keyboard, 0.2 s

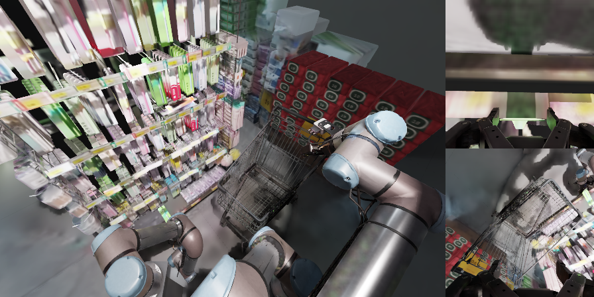R 370 533 445, 0 88 47, -100 -1 2, 87. L -381 1581 524, -61 40 69, -75 0 -66, 77. Camera 1575, 2 75 66, 100 -3 0

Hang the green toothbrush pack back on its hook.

L> x4
